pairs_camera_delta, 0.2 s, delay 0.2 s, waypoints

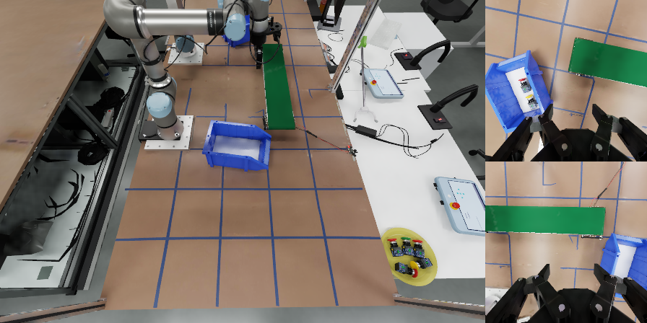R 74 -488 1046, 4 46 89, 6 89 -46, 89. L 66 -956 1389, -1 48 88, 22 86 -47, 82. Camera 1016, 0 -49 -87

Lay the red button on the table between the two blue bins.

L: position x=-35 y=-94 z=+128 rotation rx=-0.1 ry=-4.8 rz=-9.1 grip=-7
